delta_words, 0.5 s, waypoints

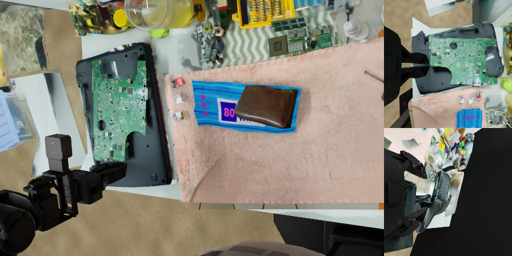R 255 598 72, -34 57 75, 91 0 41, 92. L -673 809 -231, 0 99 14, 100 1 -2, 2. Camera 849, -50 85 -13, 86 51 0

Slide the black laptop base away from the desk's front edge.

L right 6 up 1 away 12 tipaway 0 close 1
